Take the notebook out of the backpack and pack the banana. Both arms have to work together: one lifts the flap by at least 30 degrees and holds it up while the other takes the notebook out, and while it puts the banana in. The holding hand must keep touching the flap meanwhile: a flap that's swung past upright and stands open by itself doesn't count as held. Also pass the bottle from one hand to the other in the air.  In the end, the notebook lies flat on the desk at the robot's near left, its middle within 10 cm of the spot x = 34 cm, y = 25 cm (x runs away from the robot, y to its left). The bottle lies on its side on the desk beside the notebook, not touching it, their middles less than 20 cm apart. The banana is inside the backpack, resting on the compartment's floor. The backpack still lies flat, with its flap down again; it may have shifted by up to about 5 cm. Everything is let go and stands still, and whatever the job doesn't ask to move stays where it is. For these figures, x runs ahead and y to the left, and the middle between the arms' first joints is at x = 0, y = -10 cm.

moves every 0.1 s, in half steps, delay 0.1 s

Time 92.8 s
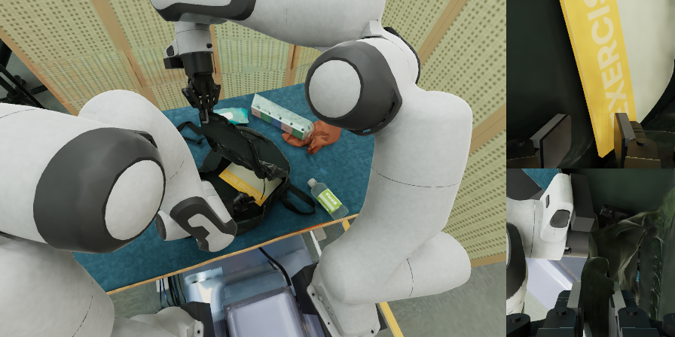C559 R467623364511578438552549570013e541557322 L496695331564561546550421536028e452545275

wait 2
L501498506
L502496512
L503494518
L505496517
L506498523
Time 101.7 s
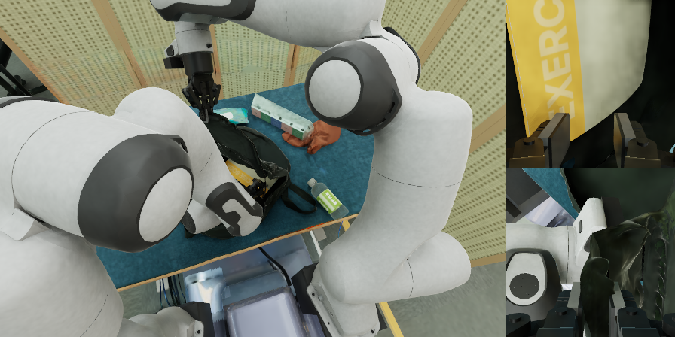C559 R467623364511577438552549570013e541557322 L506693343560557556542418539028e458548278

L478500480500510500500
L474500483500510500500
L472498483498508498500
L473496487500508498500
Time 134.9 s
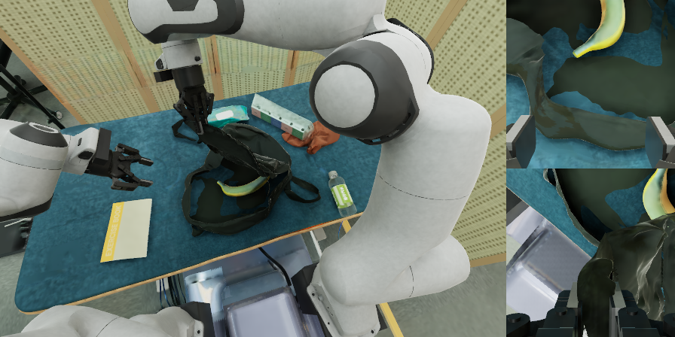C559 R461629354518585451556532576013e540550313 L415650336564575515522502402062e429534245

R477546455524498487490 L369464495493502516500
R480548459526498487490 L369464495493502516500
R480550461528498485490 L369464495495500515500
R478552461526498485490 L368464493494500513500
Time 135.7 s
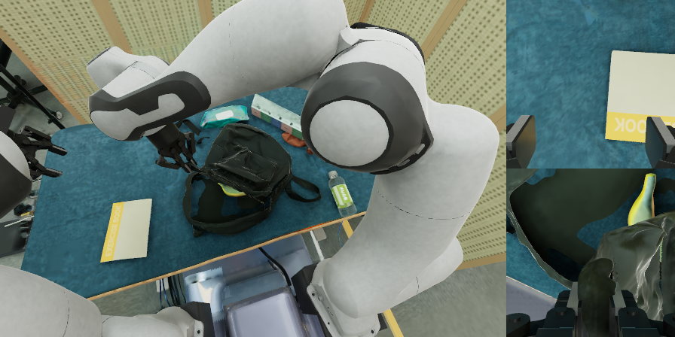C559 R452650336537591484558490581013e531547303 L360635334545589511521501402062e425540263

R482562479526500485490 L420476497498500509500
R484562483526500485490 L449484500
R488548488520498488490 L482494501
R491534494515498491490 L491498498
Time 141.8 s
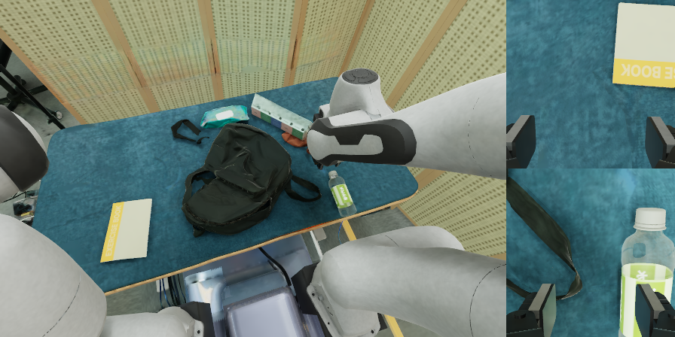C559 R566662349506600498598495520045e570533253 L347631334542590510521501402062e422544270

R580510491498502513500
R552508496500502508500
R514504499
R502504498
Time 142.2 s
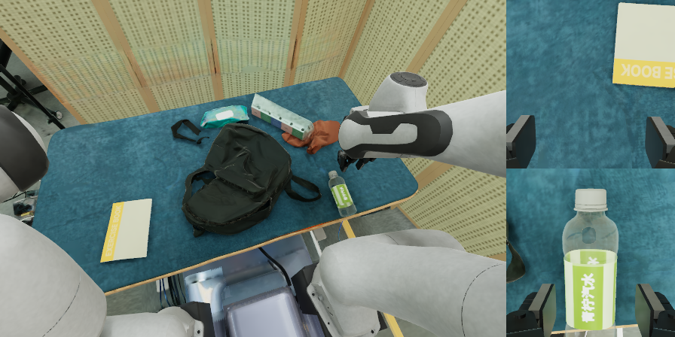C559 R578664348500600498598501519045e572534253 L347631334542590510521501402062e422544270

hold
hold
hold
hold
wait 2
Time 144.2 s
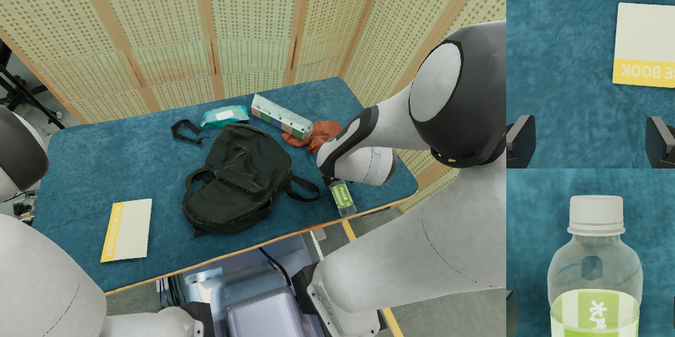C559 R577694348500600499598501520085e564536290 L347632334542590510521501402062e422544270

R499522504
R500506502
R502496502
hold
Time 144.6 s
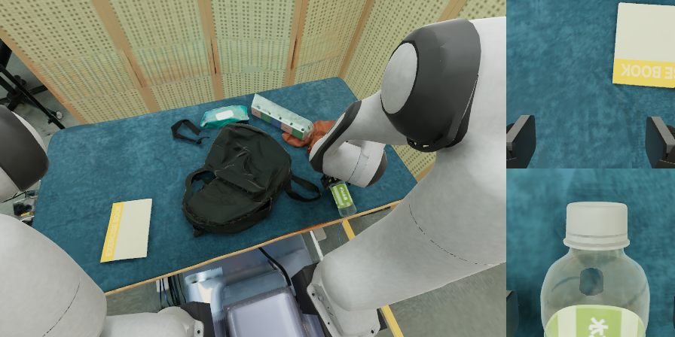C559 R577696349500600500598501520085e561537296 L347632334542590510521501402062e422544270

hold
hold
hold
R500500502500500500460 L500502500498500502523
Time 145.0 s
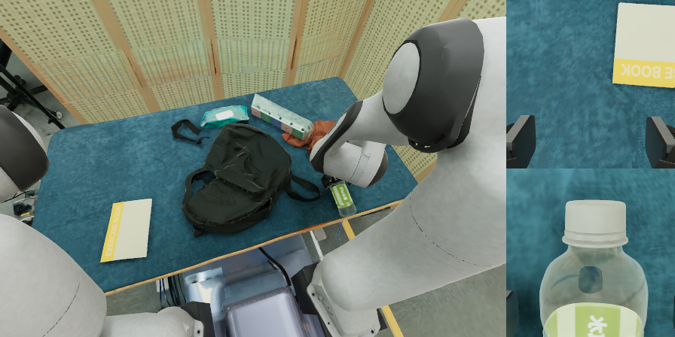C559 R577696349500600499598501520085e561537296 L347632334542590510521501402062e422544270

R500500502500500500460 L500500500498500502523
R500500500500500500460 L518498501500500500520
R500500500500500500460 L535496501500500500512
R500484500500500500460 L576492502498498502500
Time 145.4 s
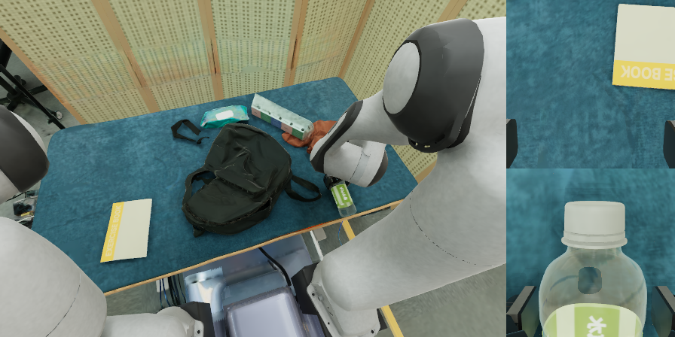C559 R577696349500600499598501520053e562537294 L351631334542590509521500402085e424542265

R500468500500500500460 L605490506
R493430497500502500460 L631486505501496504500
R491406496500504500460 L631486501499496506500
R471390495498514500460e558484336 L633486501499496506500
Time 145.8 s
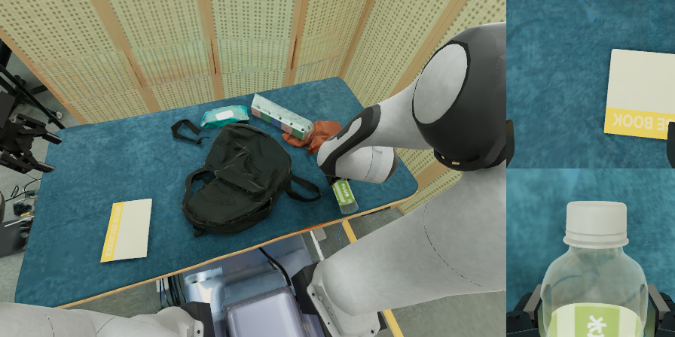C559 R576685349500600500598501519049e568534280 L376628335540591510523500403085e427535246

R452388495494522503490 L633486505499496504500
R413418494491530504490 L632488507499496504500
R394436498489540504490 L632488507499496506500
R375456497489546506490 L632486507499496506500
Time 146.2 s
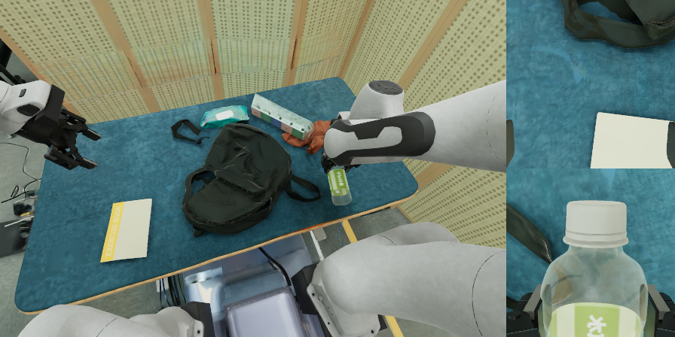C559 R561666348496600495600504495049e574533258 L404625337537592510526500403085e426534225

R371466498489550506490 L631486505501496504500
R371472496489550506490 L631486505501496504500
R369472499487550507490 L634486509499496504500
R370472500487550509490 L626486508499496504500
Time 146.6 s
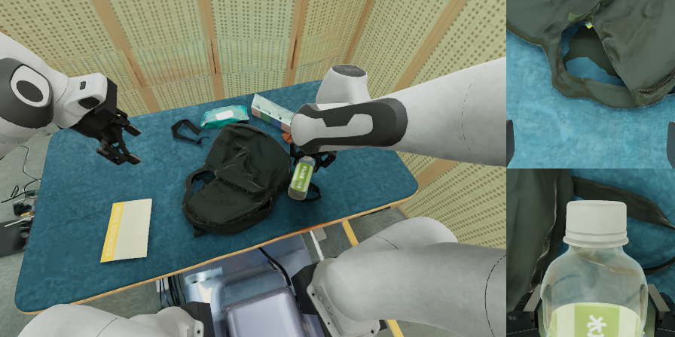C559 R534659347488599490590506458049e571533259 L433622338535593510528500404085e427535216

R370472500487550509490 L614488511
R369472497489550506490 L578490505500496502500
R371472496489550506490 L551494502
R369472499489552506490 L517496503
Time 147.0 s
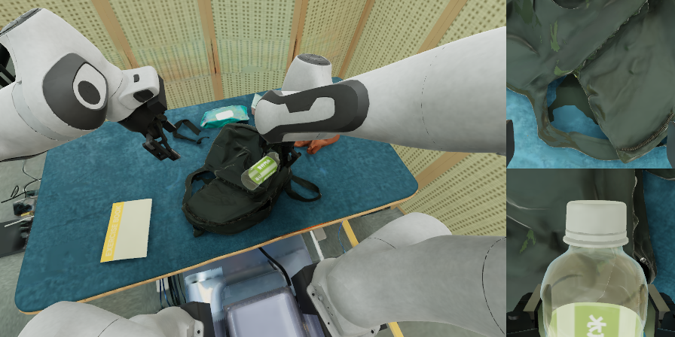C559 R506653346479597487568505427049e566532264 L451620339533594510529500404085e429535215

R370474500489552508490 L506498501
R378476501489546506490
R390478501491542506490
R423486503493530505490
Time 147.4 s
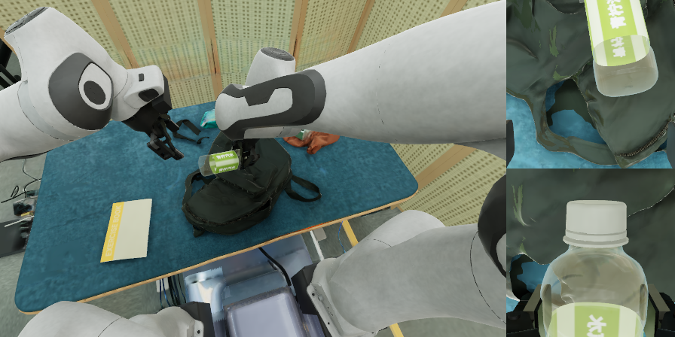C559 R481648346470595489537501407049e561532268 L452620339533594510529500404085e429534215

R449492502497518505490
R482498501498508502490
R492498502
hold
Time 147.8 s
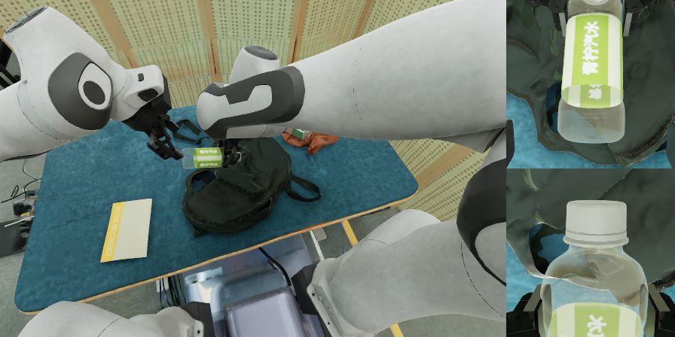C559 R475647346467594490530500405049e558532270 L452620339533594510530500404085e429534215

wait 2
L504514501
L511528502
L520554506
L526570509
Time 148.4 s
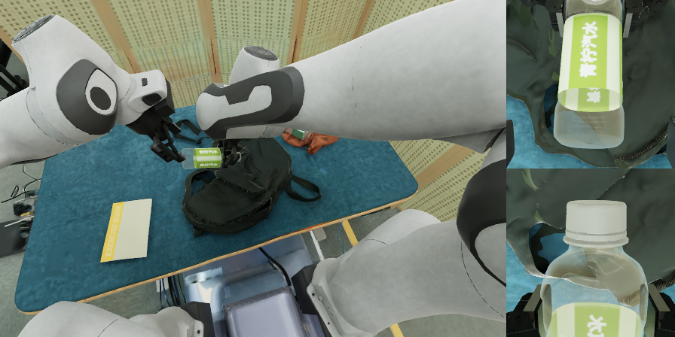C559 R475647346467594490530500405049e558532270 L454625339533594510530500405085e430534218

L526570509
L522560508
L516538507
L511530506
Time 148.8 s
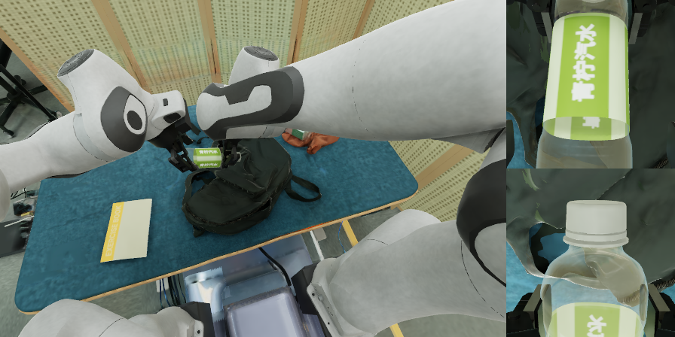C559 R475647346467594490530500405049e558532270 L458638340533594510530500405085e432533224

L507514503
L502506502
hold
hold
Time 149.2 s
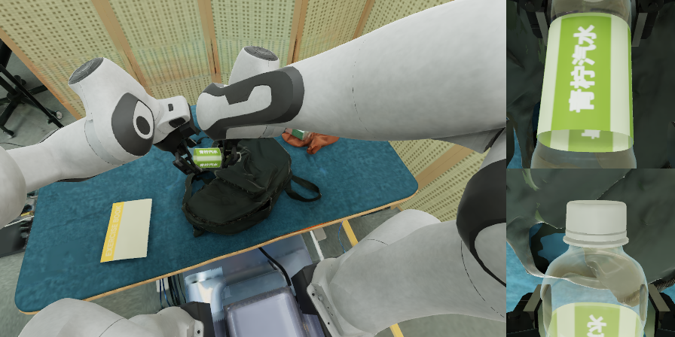C559 R475647346467594490530500405049e558532270 L459640341533594510530500405085e432533226

L500500502500500500460
L500500502500500500460
L500500502500500500460
L502500502500500500460
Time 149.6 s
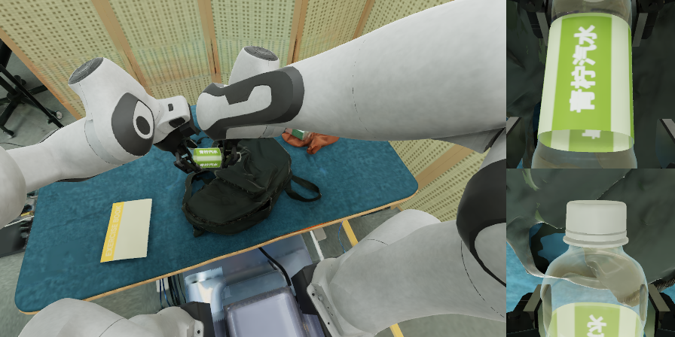C559 R475647346467594490530500405049e558532270 L459640341533594510530500405064e432533226

L502502502500500500460
L500502500500500500460
L500502500500500500460
L500500500500500500460
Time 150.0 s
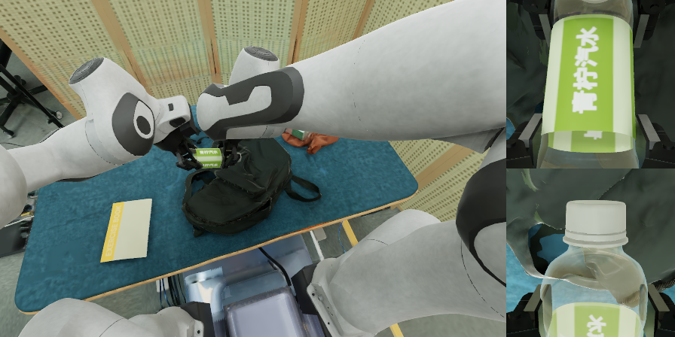C559 R475647346467594490530500405049e558532270 L459640341533594511530500405048e432533226

L500502500500500500460
R500498502500500500537
R500496502500500500537
R500496502500500500537
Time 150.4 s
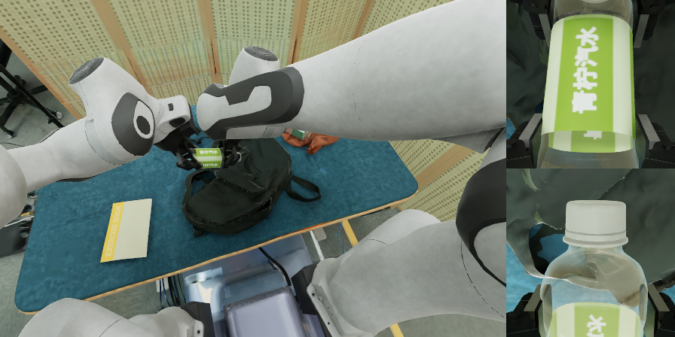C559 R475647346467594490530500405057e558532270 L459640341533594510530500405048e432533226

R502500498500500498528
R508490498500500498519 L498496500
R513474502500500500511
R527444505500500498500
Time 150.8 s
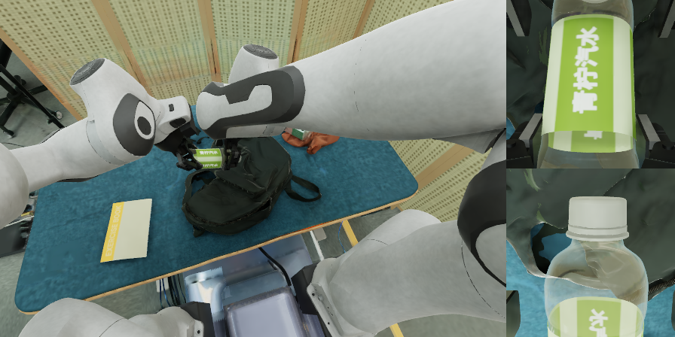C559 R475644347467594490530500404085e560532267 L459640341533594511530500405048e432533226

R538428507
R565426508502500491500 L484506501500502498490
R585438508504500487500 L468514502501502496490
R611460507506500478500 L428530506502504491490
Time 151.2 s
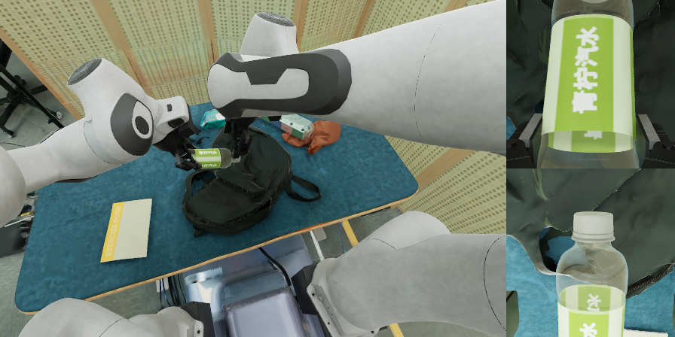C559 R488630349472596492530500404085e567533258 L456641341534593510529500404048e432533227

R621472503506500477500 L403542506504506489490
R627482502507500474500 L381552508503506485490
R625480505508500476500 L380552511503506485490
R613482505506498478500 L379552515503508485490
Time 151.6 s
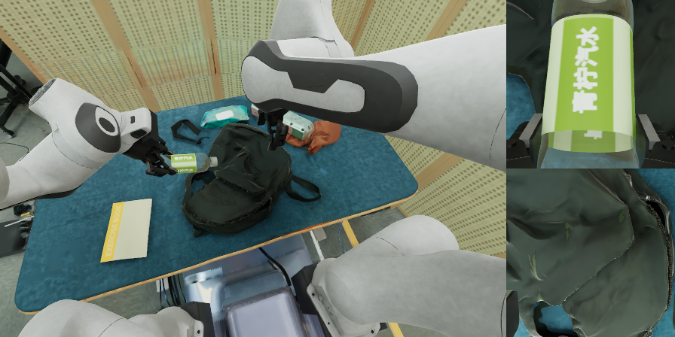C559 R513624350489599497529500404085e572535247 L433651342543589512525500403048e431533237

R602484503504498481500 L376552513503508485490
R572490503504500487500 L376550513503508483490
R545492500504500491500 L376552513503508483490
R518498499 L379552515503508483490
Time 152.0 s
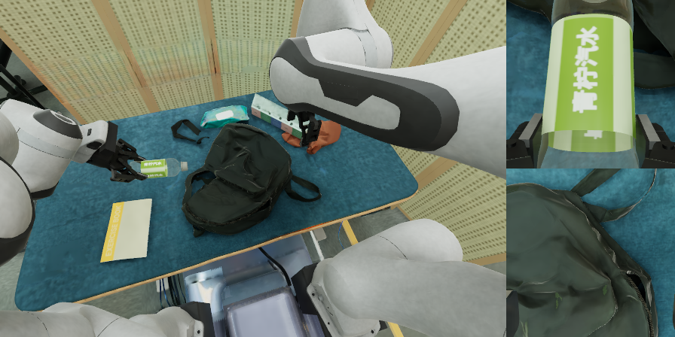C559 R529622351499600500529500404085e573537241 L406662343554584511520500402048e432539261

R506500499 L377554515503508483490
L387558514503506485490
L397564514502506487490
L430576516501504494490
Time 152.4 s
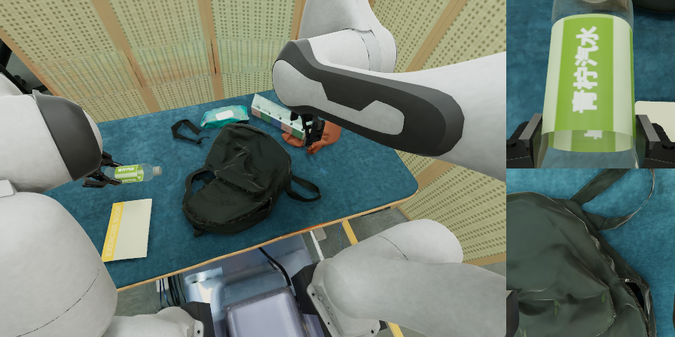C559 R530622350500600500530500405085e573537240 L382674345562578510516500401048e426554285

L450582516
L470582512
L473578509
L485554507
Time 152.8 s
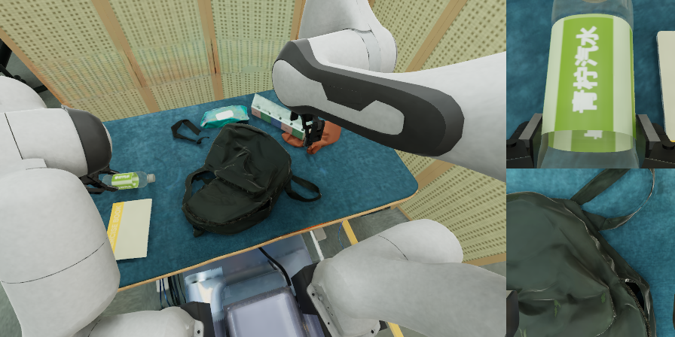C559 R530622350500600500530500405085e573537240 L374691347563577509515500401048e419567295

L495536505
L501512504
L498506502
L500504500
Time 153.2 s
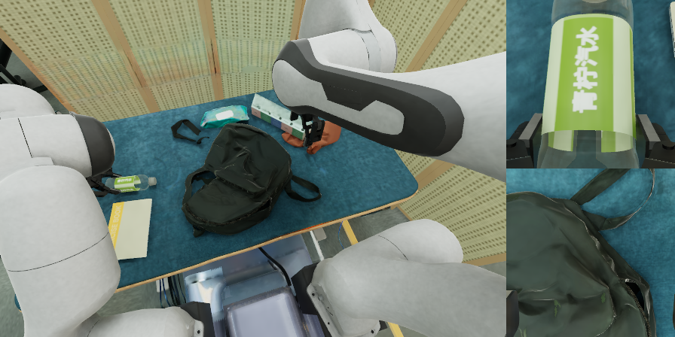C559 R530622350500600500530500405085e573537240 L374695347563577510515500401048e417571297

L500504500
L500504500
L500504500
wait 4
L500502500500500498532
L500502500500500500532
L498500500500500500532
L500498500500500500525
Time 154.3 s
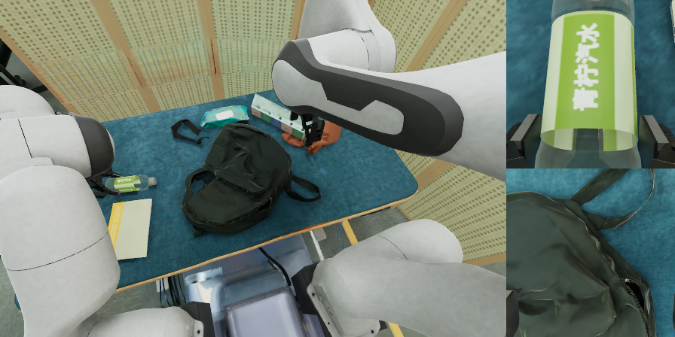C559 R530622350500600500530500405085e573537240 L373696347563577509515500401063e416572297

L489482498500500498517
L479470496500500500509
L458440492
L451422489
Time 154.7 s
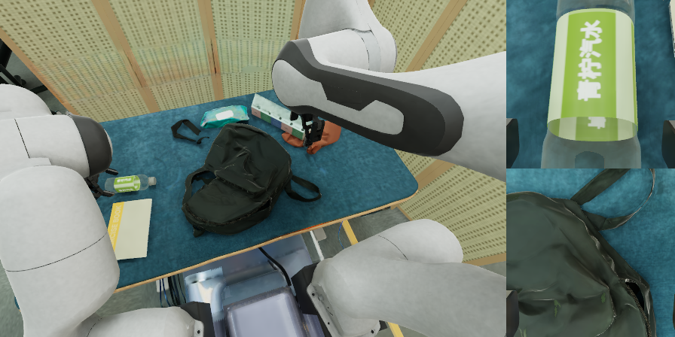C559 R530622350500600500530500405085e573537240 L369690347563577510515500401080e415570295

L445394488
L445382490
L451382491
L455390490
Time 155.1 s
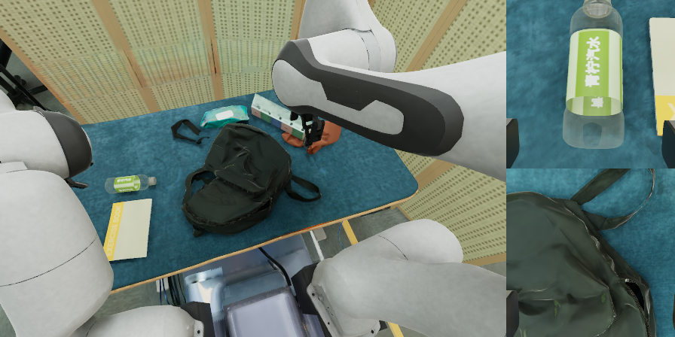C559 R530622350500600500530500405085e573537240 L358666346563577510515501401080e412564290

L468428492
L478454494
L493484497
L500496498
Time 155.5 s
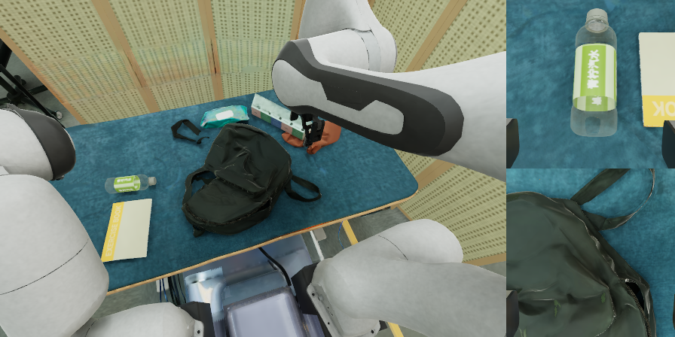C559 R530622350500600500530500405085e573537240 L353655345563577510515500401080e410562287

hold
hold
hold
hold
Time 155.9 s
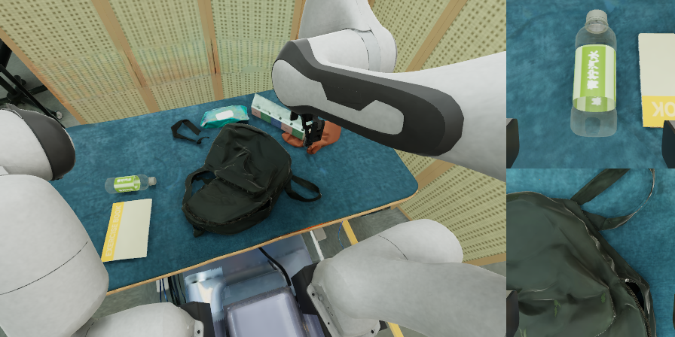C559 R530622350500600500530500405085e573537240 L353655345563577510515500401080e410562287

hold
hold
hold
hold
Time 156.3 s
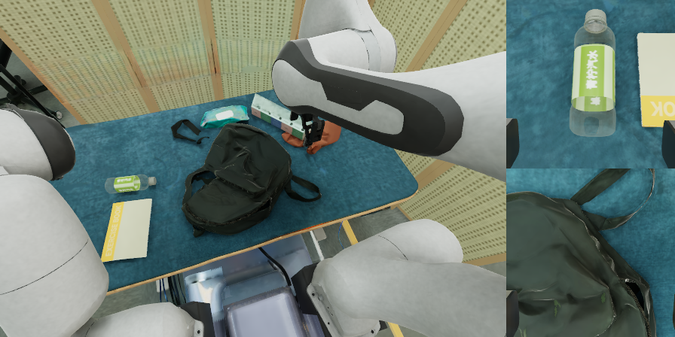C559 R530622350500600500530500405085e573537240 L353655344563577510515500401080e410562287

hold
hold
hold
hold
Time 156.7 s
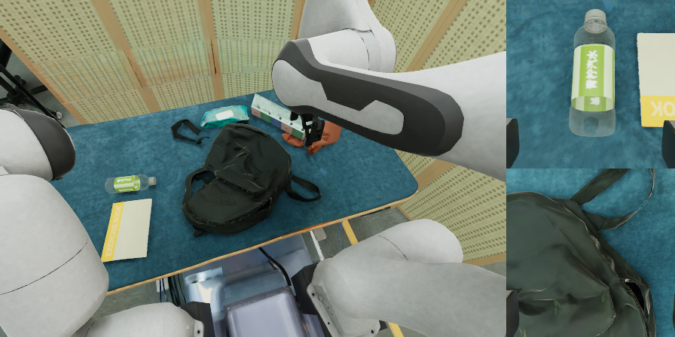C559 R530622350500600500530500405085e573537240 L353655344563577509515500401080e410562287

done
